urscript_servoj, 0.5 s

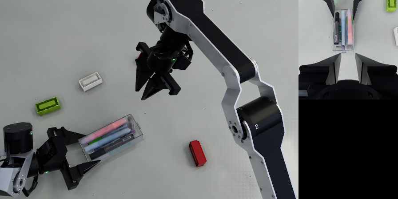R joints 24 142 137 -92 -34 88, 376 -21 143, -31 47 -83, 90 42 -10, 29. L joints -7 107 22 36 46 39, 277 123 24, 35 -78 -52, 91 41 0, 72. Camera 31 -16 719, 49 -3 -87, -7 -100 0
servoj([0.4213, 2.4707, 2.3982, -1.6019, -0.5860, 1.5430]) # right
rq_move(171) # right
servoj([-0.1297, 1.8599, 0.3790, 0.6295, 0.8038, 0.6868]) # left
rq_move(47) # left

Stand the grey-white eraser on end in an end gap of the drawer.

servoj([0.4197, 2.4846, 2.4154, -1.6270, -0.5899, 1.5332]) # right
rq_move(170) # right
rq_move(73) # left
